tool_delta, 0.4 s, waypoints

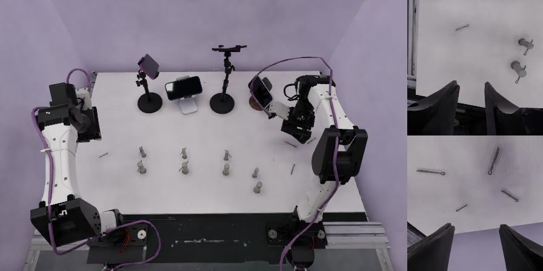R 365 832 515, 1 100 -3, 32 3 95, 54. L -360 738 447, -11 87 49, 98 0 21, 30. Camera 960, 0 85 52, 100 0 0

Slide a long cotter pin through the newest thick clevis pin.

R438563544498500450501 L500500500500500500501
